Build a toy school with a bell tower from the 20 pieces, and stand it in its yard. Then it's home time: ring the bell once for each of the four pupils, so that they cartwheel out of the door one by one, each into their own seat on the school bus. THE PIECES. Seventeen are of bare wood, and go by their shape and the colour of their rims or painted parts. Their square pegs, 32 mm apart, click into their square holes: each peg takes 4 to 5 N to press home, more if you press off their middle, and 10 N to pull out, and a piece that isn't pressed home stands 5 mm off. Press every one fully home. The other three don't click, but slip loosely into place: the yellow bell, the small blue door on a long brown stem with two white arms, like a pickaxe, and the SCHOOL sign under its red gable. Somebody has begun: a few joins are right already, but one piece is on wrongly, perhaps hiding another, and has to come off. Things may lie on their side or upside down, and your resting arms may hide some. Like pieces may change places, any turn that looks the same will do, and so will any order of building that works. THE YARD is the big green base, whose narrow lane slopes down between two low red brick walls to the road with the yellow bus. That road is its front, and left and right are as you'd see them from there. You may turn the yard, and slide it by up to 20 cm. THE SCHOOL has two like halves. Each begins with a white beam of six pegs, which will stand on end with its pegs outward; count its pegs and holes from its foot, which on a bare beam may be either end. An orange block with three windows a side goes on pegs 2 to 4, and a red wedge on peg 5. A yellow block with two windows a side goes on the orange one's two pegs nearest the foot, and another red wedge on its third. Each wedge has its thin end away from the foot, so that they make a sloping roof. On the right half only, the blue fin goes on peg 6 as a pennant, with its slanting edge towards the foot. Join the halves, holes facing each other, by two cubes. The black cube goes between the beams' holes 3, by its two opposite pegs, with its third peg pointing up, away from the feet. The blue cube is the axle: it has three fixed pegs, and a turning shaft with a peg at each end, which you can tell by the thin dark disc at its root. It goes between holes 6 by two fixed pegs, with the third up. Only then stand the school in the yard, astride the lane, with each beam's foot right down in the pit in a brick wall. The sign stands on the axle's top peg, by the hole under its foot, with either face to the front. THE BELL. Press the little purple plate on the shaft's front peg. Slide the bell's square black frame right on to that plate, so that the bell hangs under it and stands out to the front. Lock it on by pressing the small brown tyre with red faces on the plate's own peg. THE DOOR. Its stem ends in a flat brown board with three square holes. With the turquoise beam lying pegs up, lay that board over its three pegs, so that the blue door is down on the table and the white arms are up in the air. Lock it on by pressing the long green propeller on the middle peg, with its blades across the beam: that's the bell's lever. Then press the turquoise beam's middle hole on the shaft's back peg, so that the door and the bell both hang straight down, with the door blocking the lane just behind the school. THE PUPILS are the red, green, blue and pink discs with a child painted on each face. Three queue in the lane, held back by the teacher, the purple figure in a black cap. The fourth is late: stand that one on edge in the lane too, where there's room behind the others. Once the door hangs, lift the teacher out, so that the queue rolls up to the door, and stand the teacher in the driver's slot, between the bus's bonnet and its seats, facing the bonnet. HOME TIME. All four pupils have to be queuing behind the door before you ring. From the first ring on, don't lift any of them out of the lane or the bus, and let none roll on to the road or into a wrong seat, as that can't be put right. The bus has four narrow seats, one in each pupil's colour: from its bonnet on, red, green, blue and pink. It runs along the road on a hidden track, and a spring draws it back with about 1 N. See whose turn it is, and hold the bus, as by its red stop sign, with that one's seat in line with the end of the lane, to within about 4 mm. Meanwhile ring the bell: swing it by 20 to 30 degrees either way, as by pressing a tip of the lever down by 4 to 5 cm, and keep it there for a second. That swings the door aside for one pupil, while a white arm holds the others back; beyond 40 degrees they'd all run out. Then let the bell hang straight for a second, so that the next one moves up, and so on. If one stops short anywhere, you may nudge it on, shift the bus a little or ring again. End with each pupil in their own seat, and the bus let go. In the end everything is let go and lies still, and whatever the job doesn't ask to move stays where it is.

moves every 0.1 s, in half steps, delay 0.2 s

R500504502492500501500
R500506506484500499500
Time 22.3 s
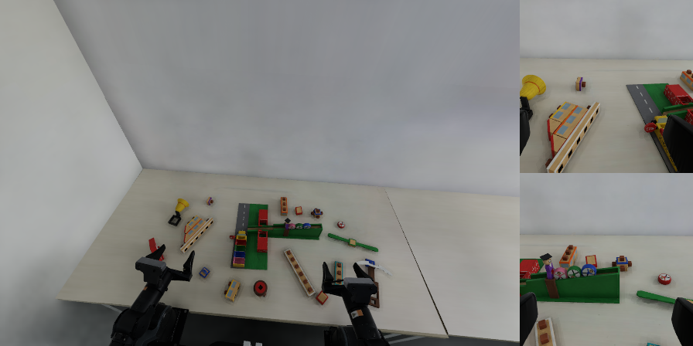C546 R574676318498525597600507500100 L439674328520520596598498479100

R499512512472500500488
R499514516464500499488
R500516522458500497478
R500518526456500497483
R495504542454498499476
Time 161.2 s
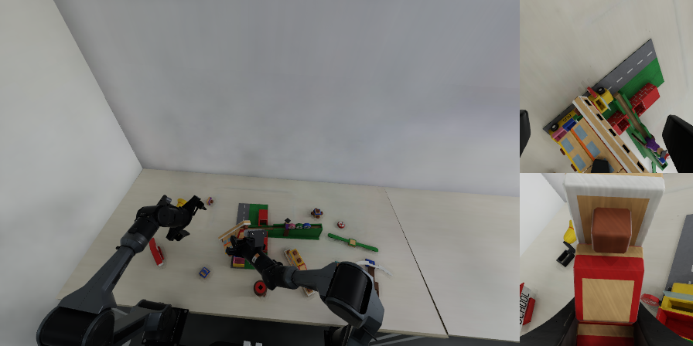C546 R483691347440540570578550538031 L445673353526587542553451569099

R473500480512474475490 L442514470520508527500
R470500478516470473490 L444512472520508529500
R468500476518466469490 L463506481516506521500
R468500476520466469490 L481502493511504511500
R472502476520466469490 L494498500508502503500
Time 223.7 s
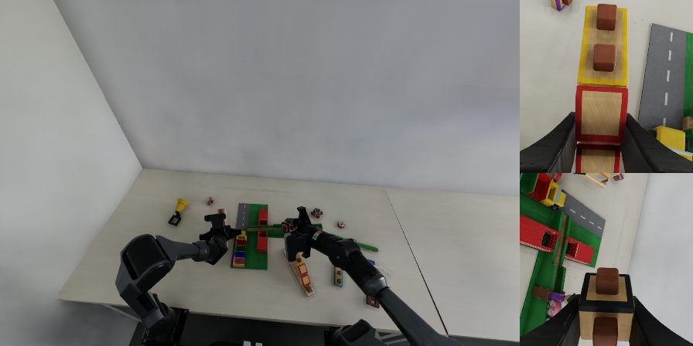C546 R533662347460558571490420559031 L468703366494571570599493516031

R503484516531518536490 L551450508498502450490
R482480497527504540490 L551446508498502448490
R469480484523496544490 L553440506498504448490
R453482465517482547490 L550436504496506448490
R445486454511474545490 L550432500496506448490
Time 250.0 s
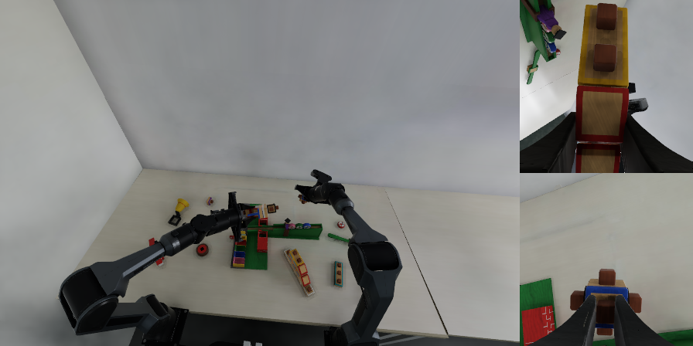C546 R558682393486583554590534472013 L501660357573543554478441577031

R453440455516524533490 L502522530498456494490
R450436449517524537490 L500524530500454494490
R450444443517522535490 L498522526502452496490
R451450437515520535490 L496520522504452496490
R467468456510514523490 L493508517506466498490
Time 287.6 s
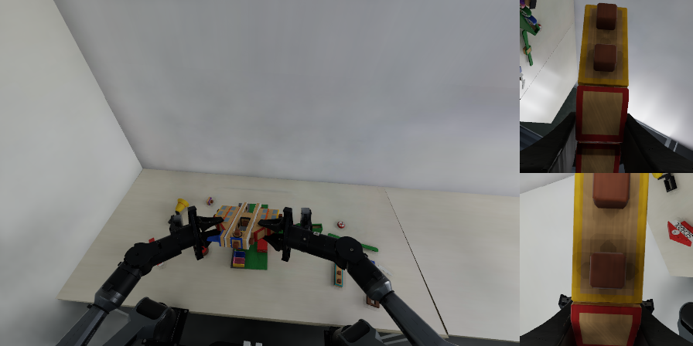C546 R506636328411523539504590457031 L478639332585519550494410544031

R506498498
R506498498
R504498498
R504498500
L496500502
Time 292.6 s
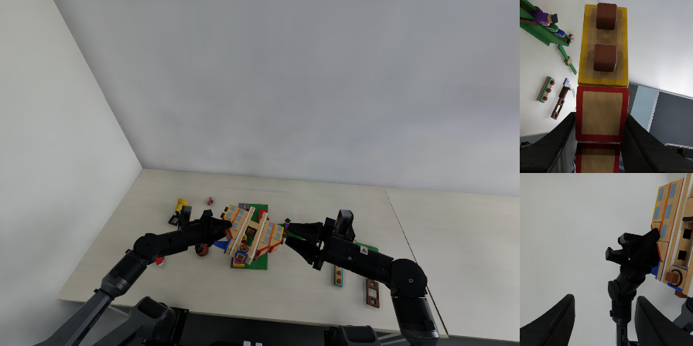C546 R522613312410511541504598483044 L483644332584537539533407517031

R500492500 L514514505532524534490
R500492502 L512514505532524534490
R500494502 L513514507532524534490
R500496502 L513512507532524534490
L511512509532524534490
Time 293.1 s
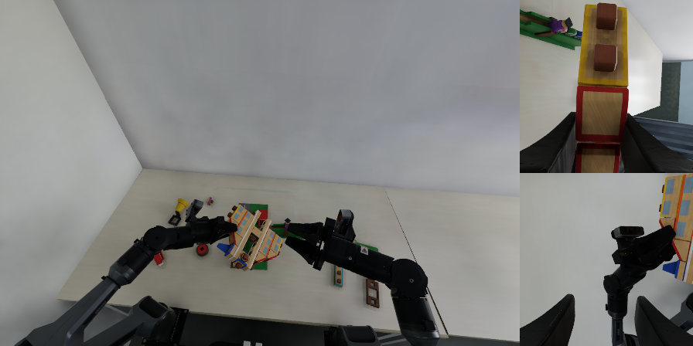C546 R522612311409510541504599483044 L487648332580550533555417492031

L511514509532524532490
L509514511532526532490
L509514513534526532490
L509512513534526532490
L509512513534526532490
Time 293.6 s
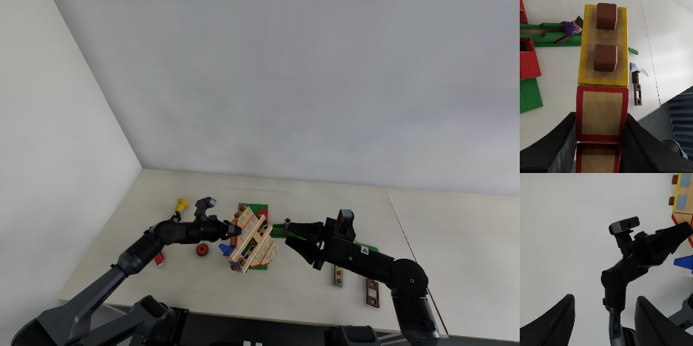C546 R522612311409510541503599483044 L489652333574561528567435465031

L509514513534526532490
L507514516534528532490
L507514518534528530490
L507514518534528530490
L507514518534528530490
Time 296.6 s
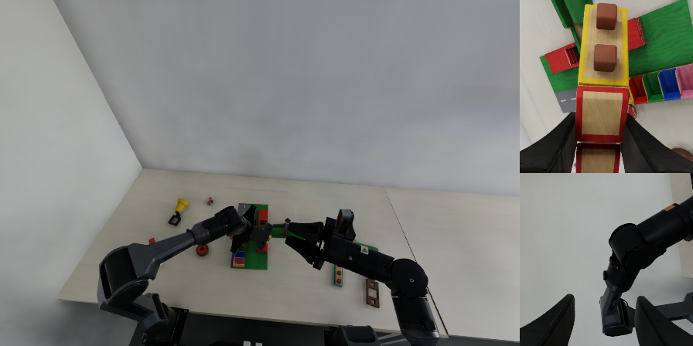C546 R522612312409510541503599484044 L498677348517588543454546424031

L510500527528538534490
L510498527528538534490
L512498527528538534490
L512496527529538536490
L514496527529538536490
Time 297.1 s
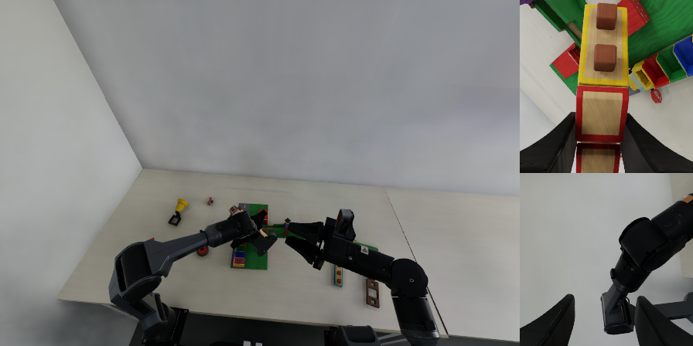C546 R522612312409510541503599484044 L500680351510586551428541444031

L514494527529538536490
L516494527529538536490
L518492527529538536490
L520492527529538538490
L520490525529538538490
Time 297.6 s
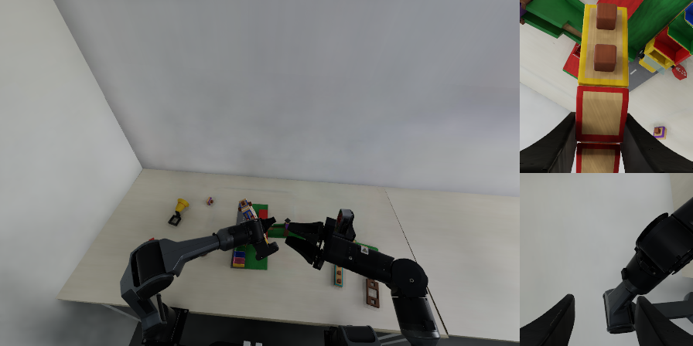C546 R522612312409510541503599484044 L504683353505581559409528469031

L522490525529538538490
L524492522529536536490
L524494520529536536490
L515490517524526526490
L511492513519516517490
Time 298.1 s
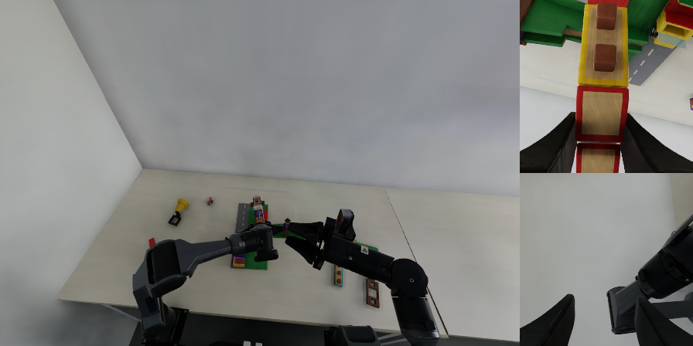C546 R522612312409510541503599484044 L509685356503574567401509494031

L507494510515510509490
L505496510513508507490
L505498508512506505490
L505502508512508505490
L506504506512508505490
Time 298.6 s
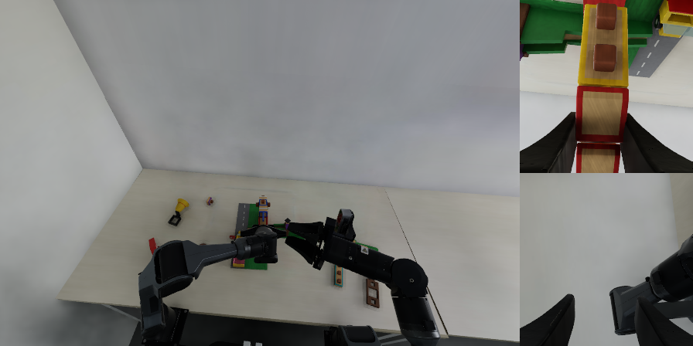C546 R522612312409510541503599484044 L510687356502572570400503500031

L506500506510508505490
L504494506510508503490
L503492508510506503490
L503492508510506503490
L503490508510506503490
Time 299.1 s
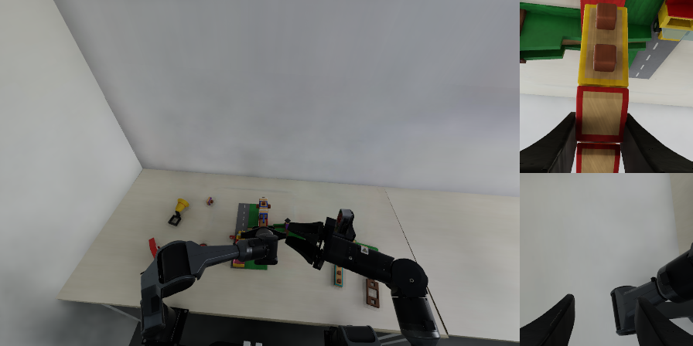C546 R522612312409510541503599484044 L510689356501571570400502500031

L503490508510508503490
L502490506508506503490
L502492506506504502490
L500494504
L498496502
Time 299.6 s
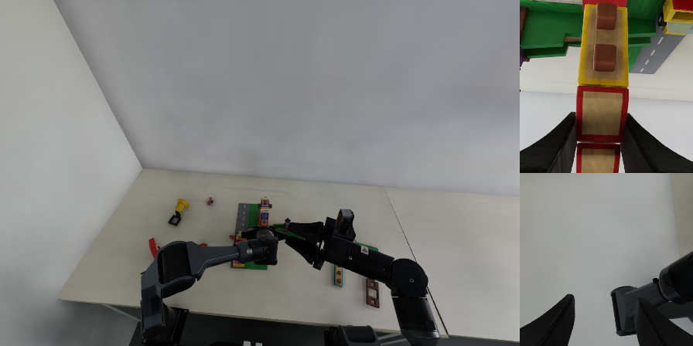C546 R522612312409510541503599484044 L511689356503568573400500504031

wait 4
L500498500
L500502498
hold
L500504498498500498490
hold
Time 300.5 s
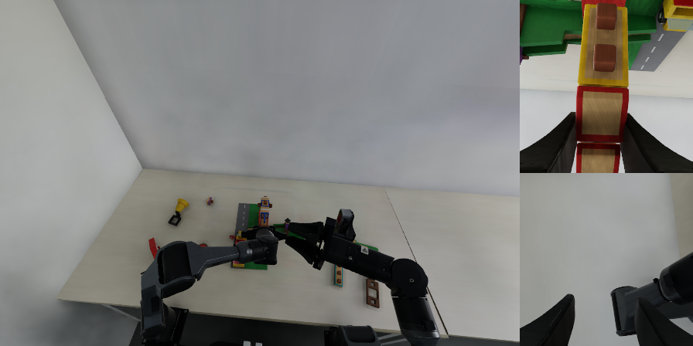C546 R522612312409510541503599484044 L511689357503568573400500504031

hold
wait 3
L500504500
L500508498
L500510498
L500510500
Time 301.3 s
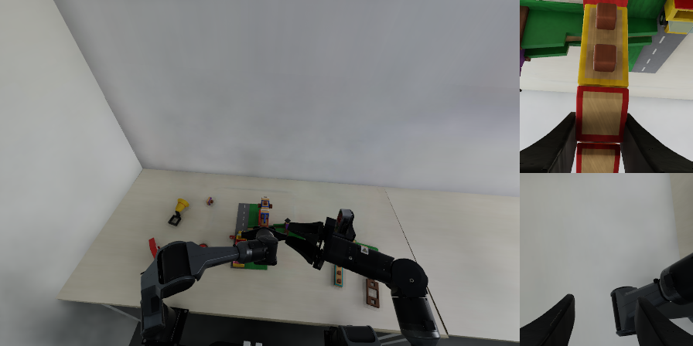C546 R522612312409510541503599484044 L511689356504568573400501504031

L500508502
L502510502
L502512500
L502514500
L500514502
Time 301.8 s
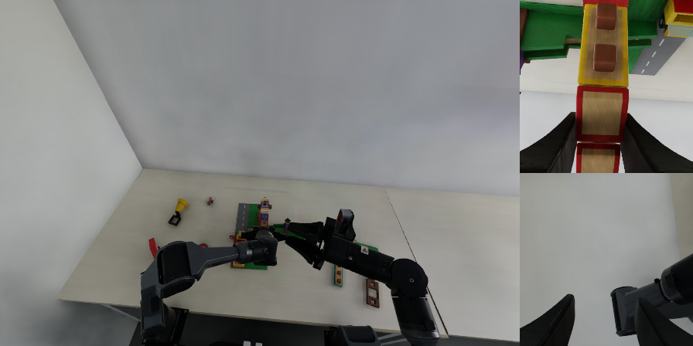C546 R522612312409510541503599484044 L511690356504568573400502504031

L500516502
L500516500
L500514500
L500514500
L502514500
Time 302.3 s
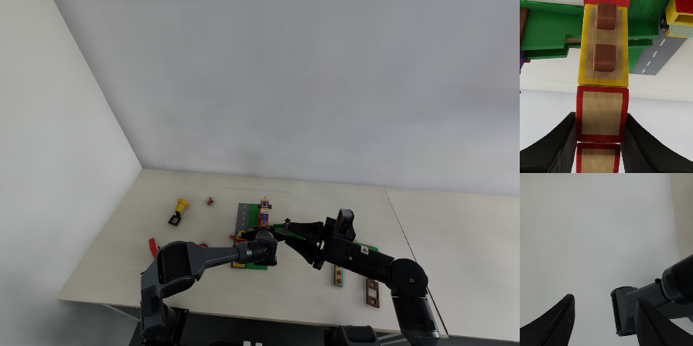C546 R522612312409510541503599484044 L511690356504568573400502504031

L502514500
L500512500
L500510500
L500510500
L500508498
L500508498
L498506498
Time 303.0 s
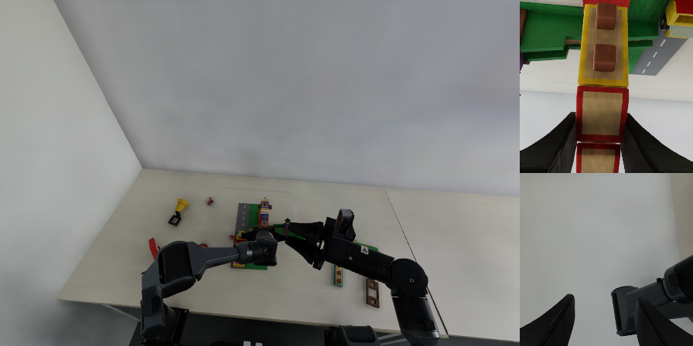C546 R522612312409510541503599484044 L511691356504568573400501504031

hold
L500492498
L500492498
L500492500
L500494500
L500494500
L500494500
L500494500
L500496500
hold
L500504500
L500510500
L500516500
L500520500
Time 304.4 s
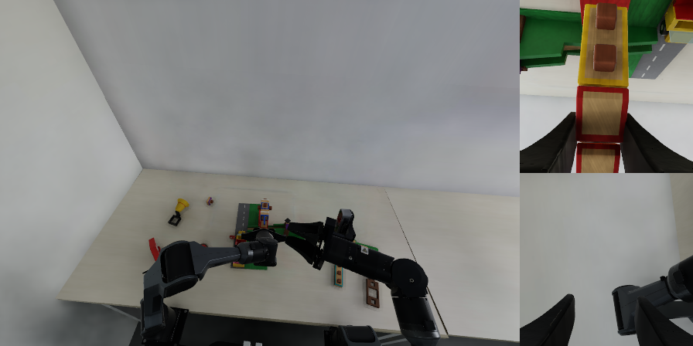C546 R522612312409510541503599484044 L511693357503569573400501504031

L500526500
L500528500
L502526500
L502528500
L502532500
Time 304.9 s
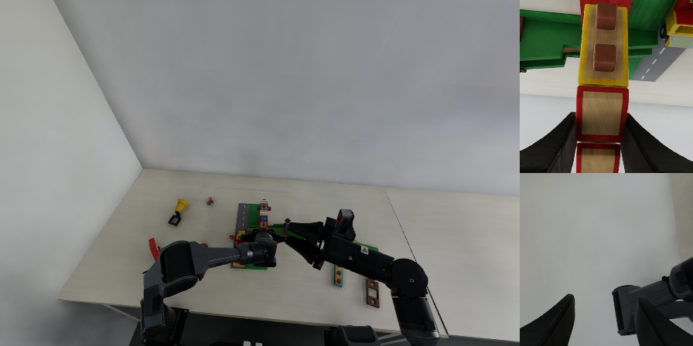C546 R522612312409510541503599484044 L511694356504568573400502503031

L502528500
L502524500
L502520500
L502518500
L502518500
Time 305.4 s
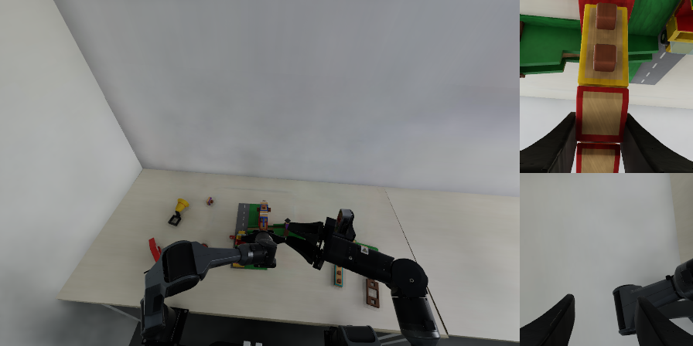C546 R522612312409510541503599484044 L511696356504568573400503503031

L500514500
L500508500
L500504500
hold
hold
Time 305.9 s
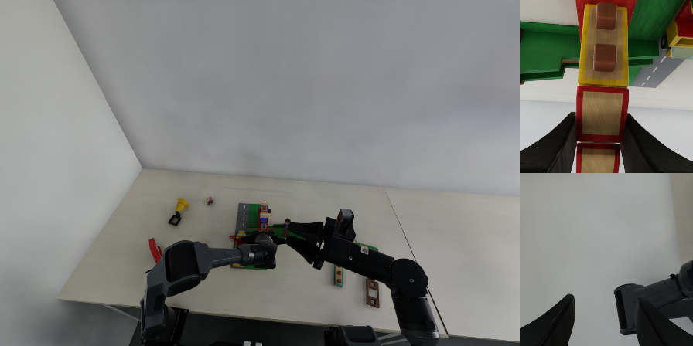C546 R522612312409510541503599484044 L511698356504568573400501504031

L500502500500500502520
L500502500500500502520
L500502500500500502516
hold
L498504500
hold
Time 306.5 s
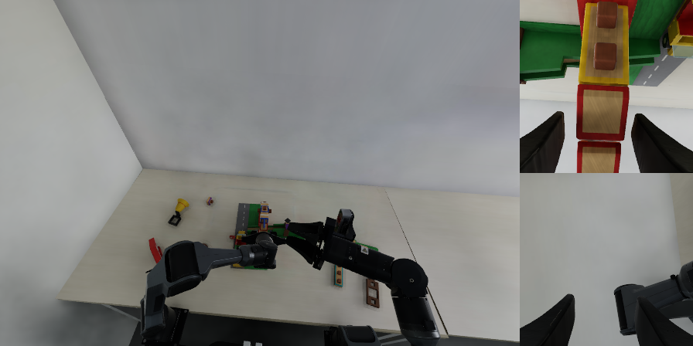C546 R522612312409510541503599484044 L511698356504568573400501505050

hold
hold
hold
hold
hold
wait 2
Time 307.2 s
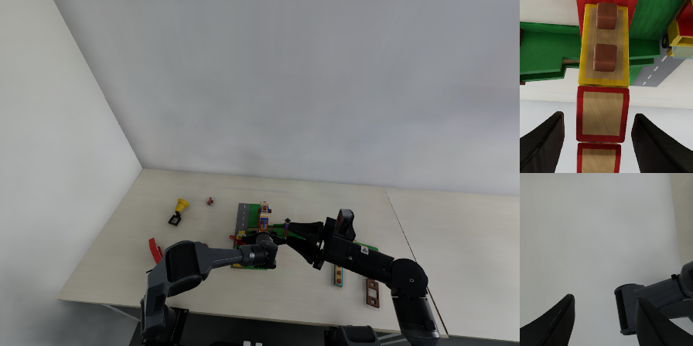C546 R522612312409510541503599484044 L511698356503568573400501504050

L497484482
L495468464
L481464459493494492500
L465468462489486487500
L448486478482478479500
L437502490478474475500
L436510499478470471494
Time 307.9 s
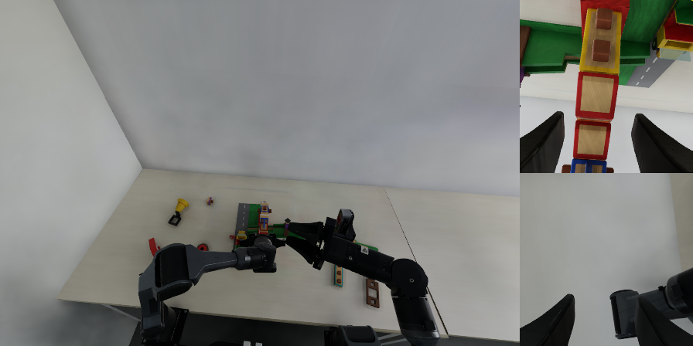C546 R522612312409510541503599484044 L508693350503571570400507498050

L442512498478470468494
L452510495479470465494
L454508495481468465500
L456506495483468463500
L458506495483468463500
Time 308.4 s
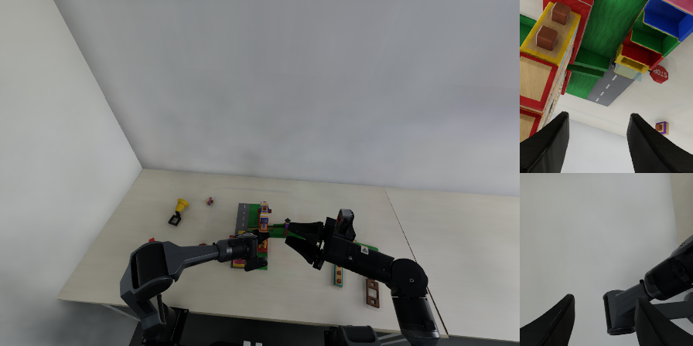C546 R522612312409510541503599484044 L494695350502581559406522473042

L460506495485468463500
L462504495485466463500
L463504493487466463500
L466502494489466463500
L468500494489464463500
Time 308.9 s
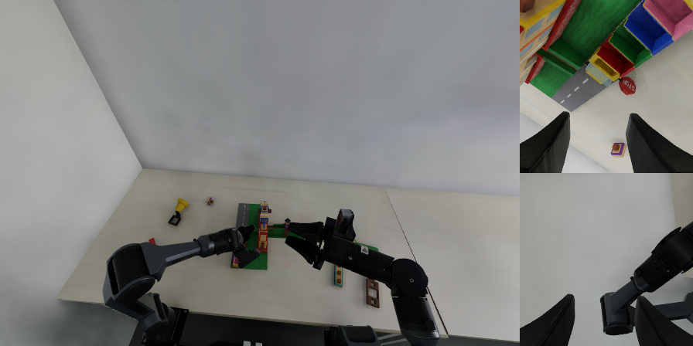C546 R522612312409510541503599484044 L485696349506586551423537448042

L470500496491464463500
L470500496491464463500
L472500498493464462500
L472498500493462462500
L472498502495460464500
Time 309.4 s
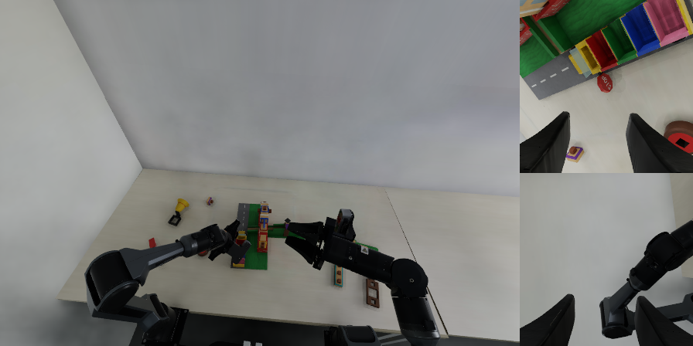C546 R522612312409510541503599484044 L477697348513587547448546428042

L474498502495460464500
L474498504497460464500
L472498506497460464500
L472496508500460466500
L473496510500460466500
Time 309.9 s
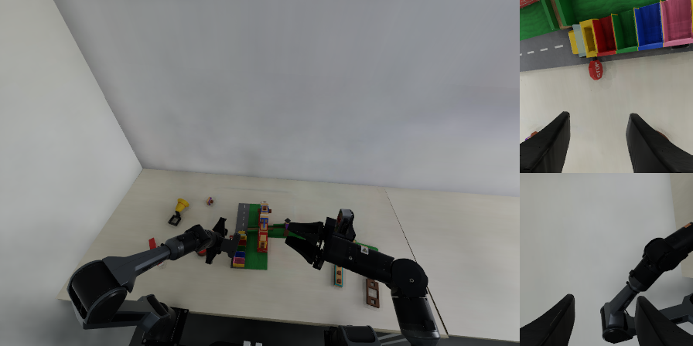C546 R522612312409510541503599484044 L470697348518586547480550416042

L471496510502458466500
L471496512502458466500
L469496512502456468500
L467496514502456468500
L465496515504456470500
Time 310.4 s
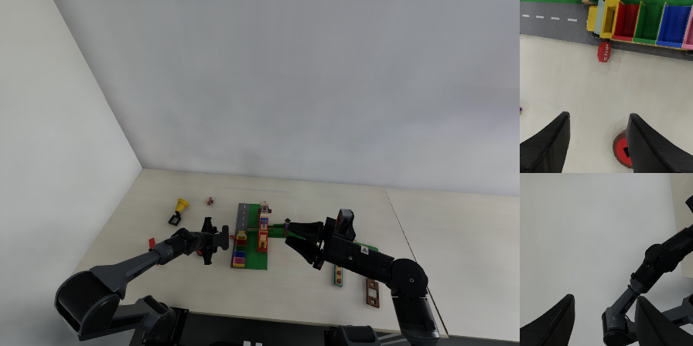C546 R522612312409510541503599484044 L463698349521584551514549414042

L463496515504456470500
L461496517506456470500
L459496517506454472500
L457494517506454473500
L453496515506454473500
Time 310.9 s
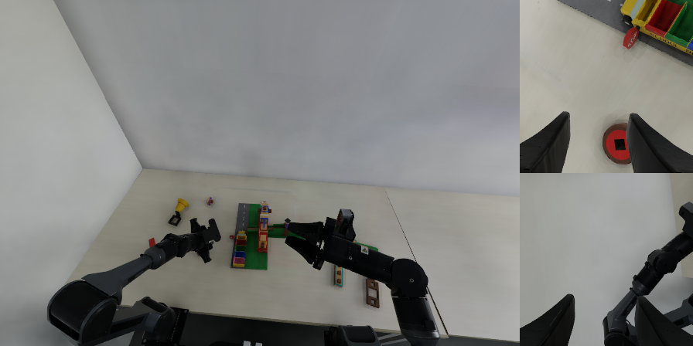C546 R522612312409510541503599484044 L456698351519581556548542423042

L451496516508454475500
L449498514508454475500
L447498514508452477500
L443498514508452477500
L441498512508450477500
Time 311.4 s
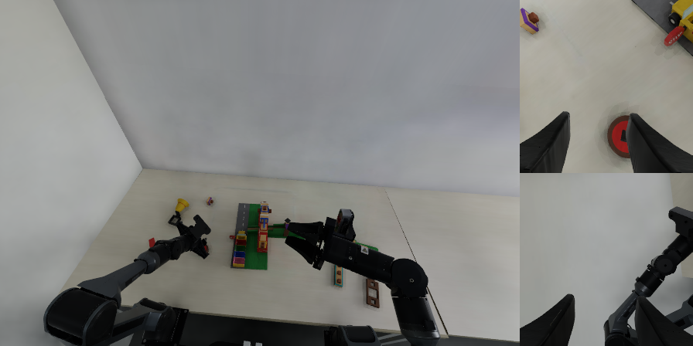C546 R522612312409510541503599484044 L447699353513578562575533442042

L438500508511450479500
L436500507511450479500
L434500505511450481500
L434500503511450481500
L432500499511450483500
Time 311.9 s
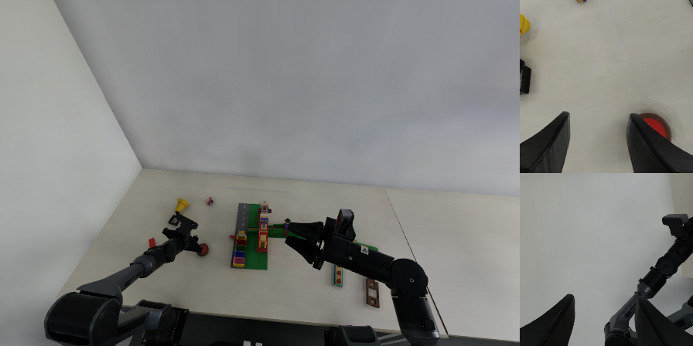C546 R522612312409510541503599484044 L435701354502575566593523471042

L429502495511450485500
L429502489511450485500
L427502487511450487500
L426502481511448487500
L426502479511448489500
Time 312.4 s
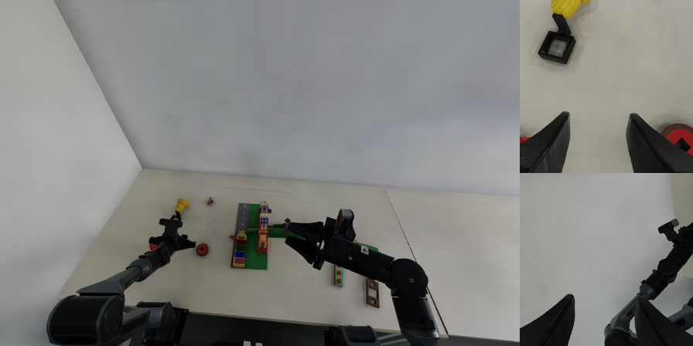C546 R522612312409510541503599484044 L422703353489574566599512503042

L426504473511448489500
L430502473511452491500
L446500478510464495500
L456498479508470497500
L458498479508472499500
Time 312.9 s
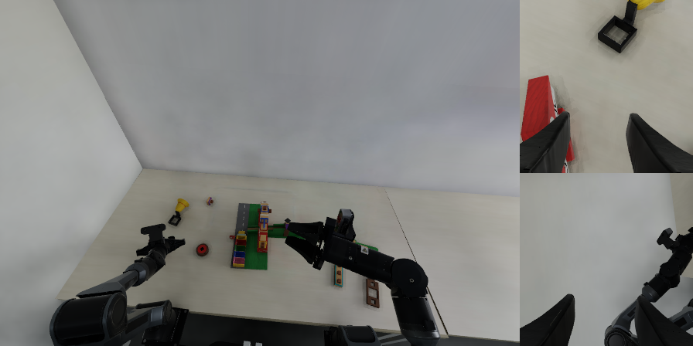C546 R522612312409510541503599484044 L410704348474573563594504534042

L460498479508474499500
L465498482508476501500
L473496486506482502500
L475496488506484502500
L475498486504484502500
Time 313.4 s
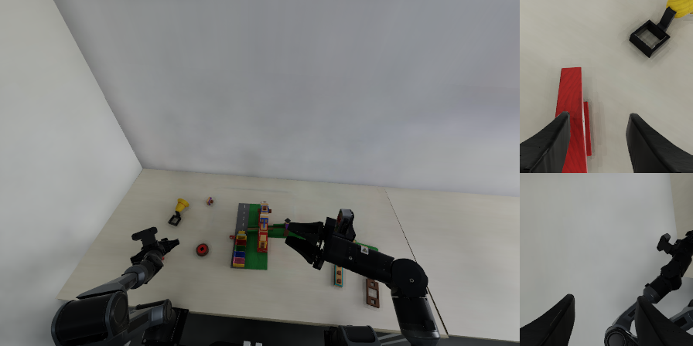C546 R522612312409510541503599484044 L405705346467572561588501547042

L475498484504484502500
L475498484504484502500
L477498486504486504500
L481496489504490504500
L485496491504492504500
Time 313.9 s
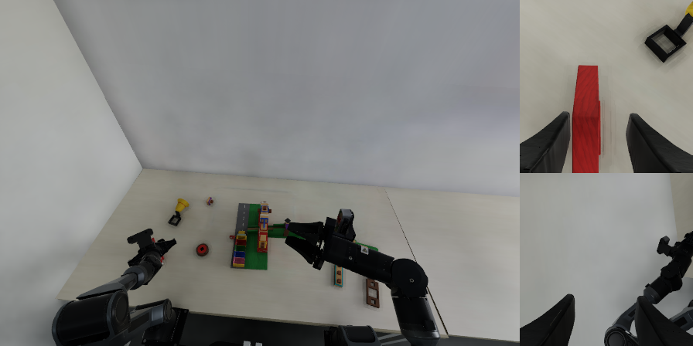C546 R522612312409510541503599484044 L402705344464573558584499554042

L487496493504494504500
L489496493504496504500
L490496495502496506500
L490494495502496506500
L492494497
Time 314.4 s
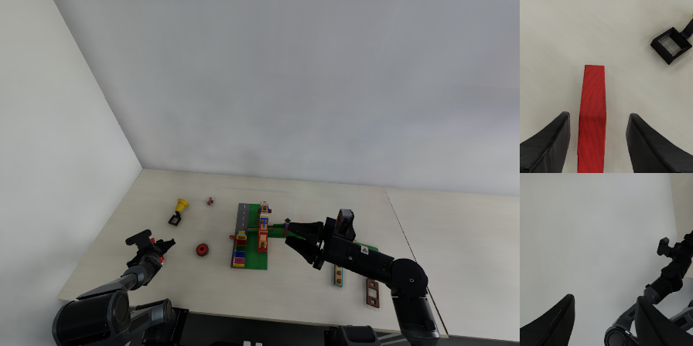C546 R522612312409510541503599484044 L401705343462572558583498556042

L496496498
hold
hold
hold
hold
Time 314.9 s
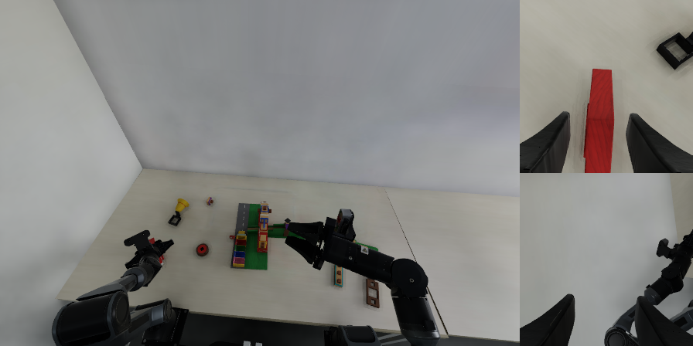C546 R522612312409510541503599484044 L400705343460571558582500557042

L495512510
L489522519500502500500
L488526523
L488524525
L486522525
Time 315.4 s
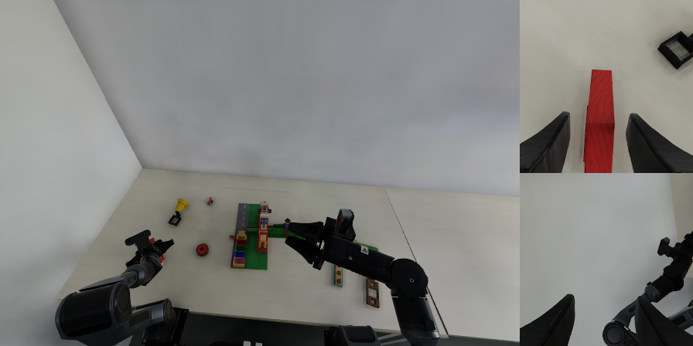C546 R522612312409510541503599484044 L399708344460571558583501556042

L484518525
L487510521
L489508521
L489510519
L487510519
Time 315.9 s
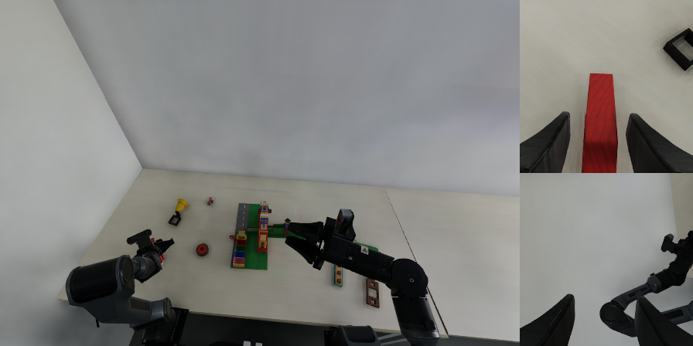C546 R522612312409510541503599484044 L397712347461571558583501556042

L489508517
L491508517
L489508519
L489508517
L493504513504498498460
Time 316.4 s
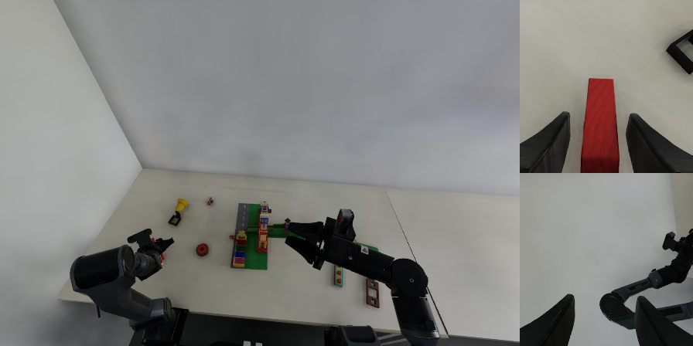C546 R522612312409510541503599484044 L396714349460571558583501556042

L495502510504498498460
L497500508502498500475
L496500506502500500479
L496500506502500500479
L496500506502500500479
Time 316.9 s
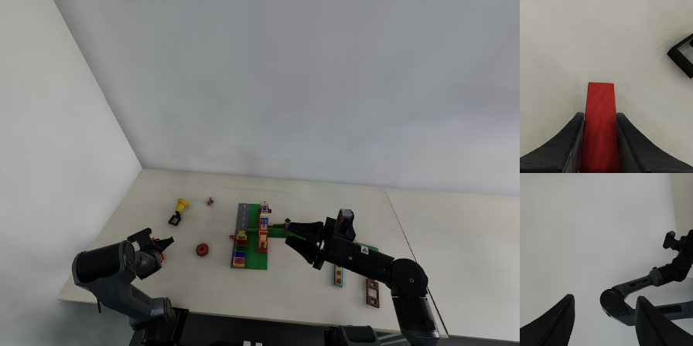C546 R522612312409510541503599484044 L395714350460571558583500556022

L496500504
L496502504
hold
hold
hold
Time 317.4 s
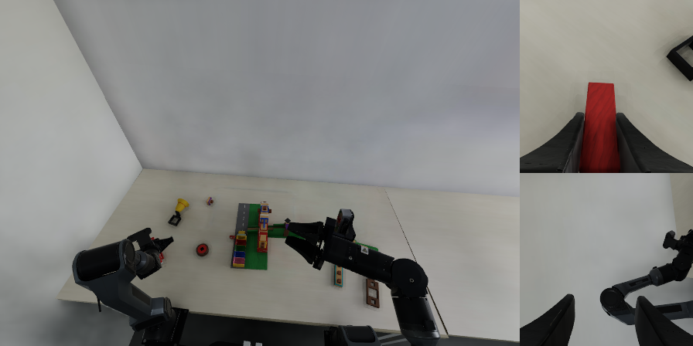C546 R522612312409510541503599484044 L395714351460570559583500556022

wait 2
L500482498
L498462496498498500490
L513440513500506498490
L528426530502512494490
L549434545503520492490
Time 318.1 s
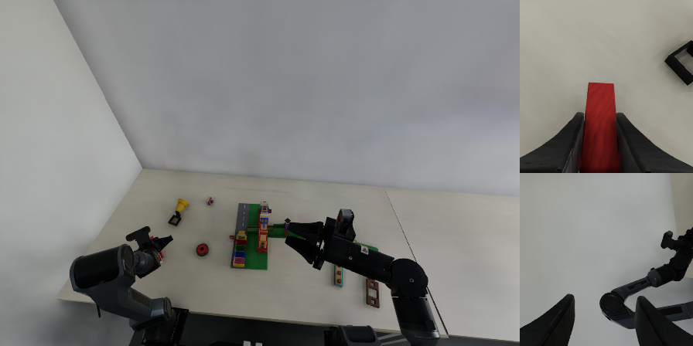C546 R522612312409510541503599484044 L395710351460570559582499557022

L564448550503524490490
L568458551505526488490
L551468536503520492490
L555468534503520492490
L563464536503522492490
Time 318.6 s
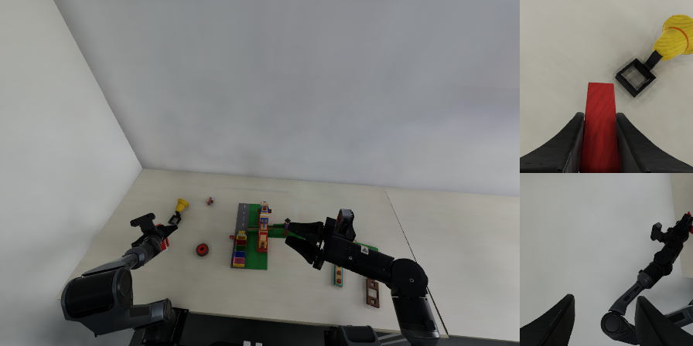C546 R522612312409510541503599484044 L404700361474571565589492545022

L573458543505526492490
L556464530504520494490
L558464526504520494490
L566460525501522492490
L578454531501526492490
